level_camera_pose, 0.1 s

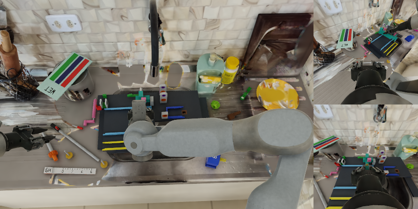R -60 838 448, -5 70 71, 100 1 5, 16. L -377 794 320, 38 79 48, 79 -1 -62, 42. Camera 952, 0 88 48, 100 0 0
R485709362495570571600501505016 L406699330538579548579499438042

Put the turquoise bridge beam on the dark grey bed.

R485711362495570571600501505000 L406699330538579548579499439044
